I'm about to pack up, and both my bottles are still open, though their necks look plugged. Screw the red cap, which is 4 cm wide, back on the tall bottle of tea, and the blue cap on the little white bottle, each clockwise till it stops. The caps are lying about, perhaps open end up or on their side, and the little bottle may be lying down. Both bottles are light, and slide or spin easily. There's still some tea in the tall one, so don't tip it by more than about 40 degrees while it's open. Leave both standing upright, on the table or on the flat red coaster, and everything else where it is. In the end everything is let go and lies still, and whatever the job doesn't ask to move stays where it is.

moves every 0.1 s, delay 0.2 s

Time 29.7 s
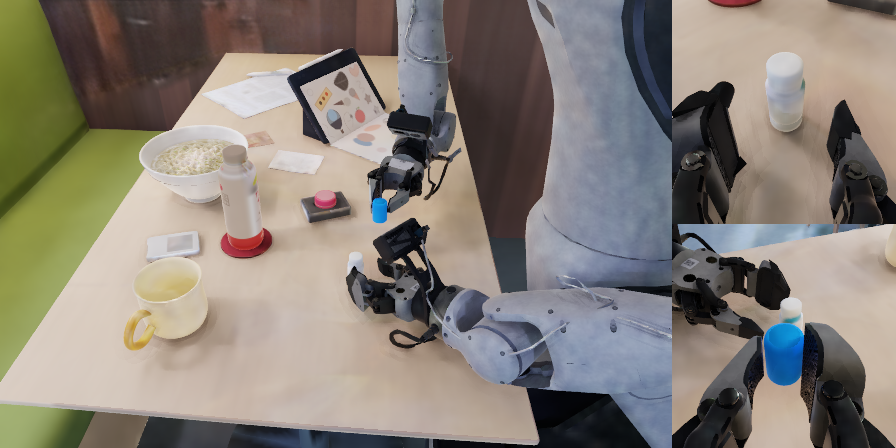C537 R519621427458510410409501542024e540540508 L509638407434523572574500568054e610580327

Re506500505 L496501505
L495501505500500499486
L495501506500500499486
L496500505500500500492
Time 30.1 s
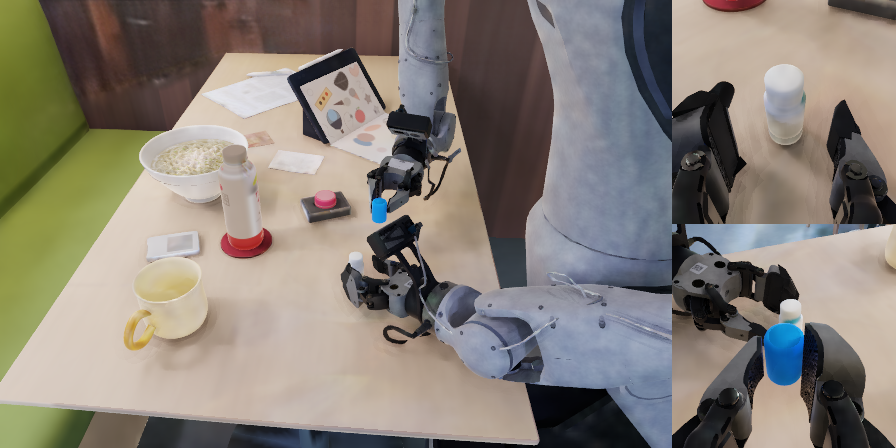C537 R518621427458510410410501543024e541540508 L508639408434523571574500568049e608581328

L499500503
hold
hold
hold
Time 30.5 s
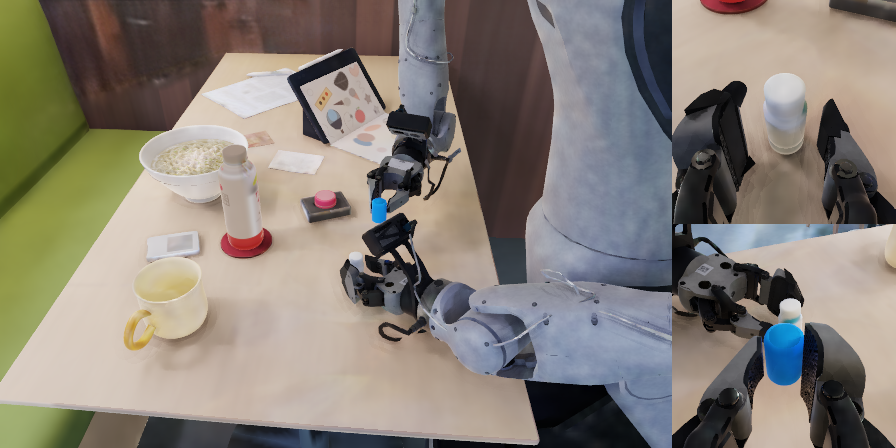C537 R518621427458510410410501543024e541540508 L507638409434523572574501568041e607581329

L500500500500500499460
L500500500500500499460
L500499500501500500473
L500499500501499500475
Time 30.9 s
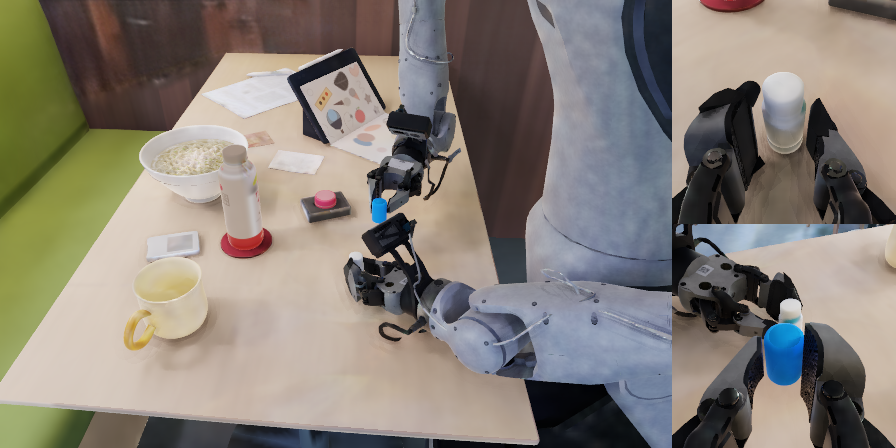C537 R518621427458510410409501543024e541540508 L507639409434524572574500568025e607581329

L500500500500499500476
L500501499500500500476
hold
hold
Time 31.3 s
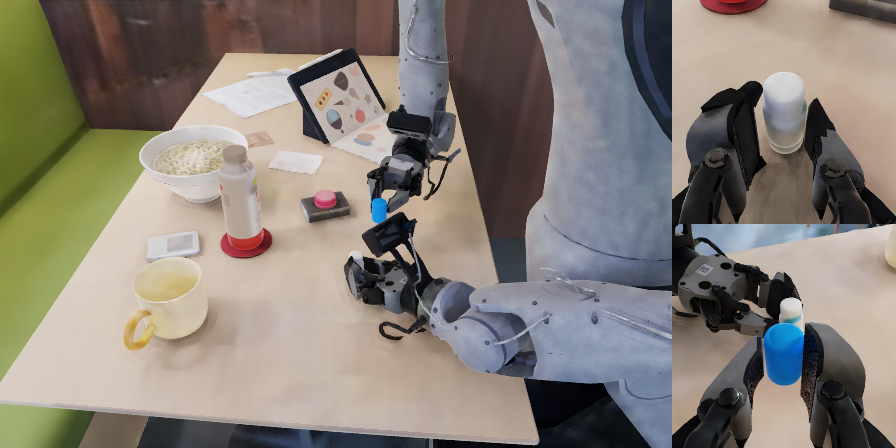C537 R518621427458510410409501543024e541540508 L507638410434523571573500568025e607581329

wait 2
R497500495
R495501490
R490500481499501501490
R486501475
